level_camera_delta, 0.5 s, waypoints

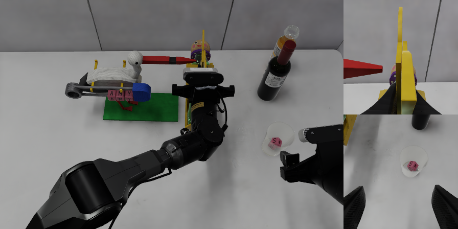R 265 624 233, -10 76 64, 99 0 15, 69. L 76 669 471, 4 25 97, 100 0 -4, 8. Camera 879, 0 89 46, 100 0 0

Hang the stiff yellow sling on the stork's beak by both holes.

R500500500500500500501 L476502499500500500492
